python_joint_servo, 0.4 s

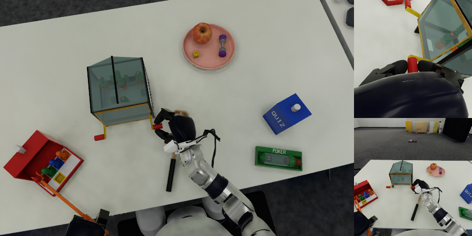R joints -18 -3 35 15 -23 30 -23, 378 33 70, 31 80 -52, 90 -6 43, 16, tips -19 73 128, -18 95 123, -47 35 52. L joints 49 32 44 -31 59 -62 -8, 131 257 60, 17 15 -97, 69 -72 1, 14, tips 20 75 129, 16 92 128, 49 36 55. Camera 181 6 755, 30 -5 -95, -18 -98 0
right.servo_j([-0.320, -0.046, 0.619, 0.256, -0.393, 0.517, -0.405])
right.gripper.move(0.016)
right.move_thumb(-0.019, 0.073, 0.128)
right.move_index(-0.018, 0.095, 0.123)
right.move_middle(-0.047, 0.035, 0.052)
left.servo_j([0.854, 0.551, 0.769, -0.541, 1.035, -1.083, -0.146])
left.gripper.move(0.014)
left.move_thumb(0.020, 0.075, 0.129)
left.move_index(0.016, 0.092, 0.128)
left.move_middle(0.049, 0.036, 0.055)

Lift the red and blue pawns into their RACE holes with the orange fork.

right.servo_j([-0.360, -0.034, 0.597, 0.367, -0.374, 0.448, -0.426])
right.gripper.move(0.000)
right.move_index(-0.019, 0.095, 0.123)
left.servo_j([0.830, 0.515, 0.761, -0.524, 1.121, -1.109, -0.096])
left.gripper.move(0.000)
